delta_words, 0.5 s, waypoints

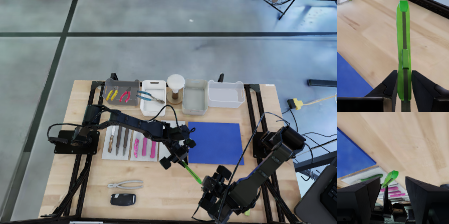R 159 897 83, -38 87 32, -54 7 -84, 40. L 77 937 173, 50 63 -59, -78 2 -63, 15. Camera 1024, 0 90 43, 100 0 0

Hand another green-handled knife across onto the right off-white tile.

R right 52 down 25 near 30 ccw 30 tipright 14 open 1 L left 19 down 5 away 51 tipaway 4 cw 12 tipright 1 close 15
